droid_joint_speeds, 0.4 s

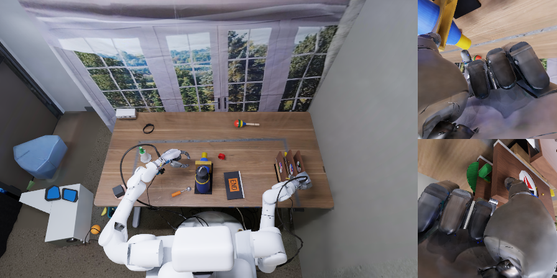R joints -68 -2 15 -121 -87 -57 39, 406 -547 106, 34 -4 -94, 2 100 -3, 9, tips -39 -159 223, -38 -176 223, -17 -149 123, 4 -150 118, 19 -160 112. L joints 48 48 20 -100 13 -14 -22, 532 91 159, -7 -57 -82, 99 -13 0, 38, tips -71 136 224, -70 183 225, -35 144 125, -13 145 122, 3 153 113. Camera -113 -18 1442, 53 -2 -85, -7 -100 -2

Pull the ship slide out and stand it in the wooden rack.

[-0.01, 0.03, 0.01, 0.04, 0.06, 0.02, -0.09, 1.00, 0.000, 0.000, 0.000, 0.000, 0.000, 0.000, 0.000, 0.000, 0.000, 0.000, 0.000, 0.000, 0.000, 0.000, 0.000, 0.00, 0.00, 0.00, 0.00, 0.00, 0.00, 0.00, 0.58, 0.000, 0.000, 0.000, 0.000, 0.000, 0.000, 0.000, 0.000, 0.000, 0.000, 0.000, 0.000, 0.000, 0.000, 0.000]
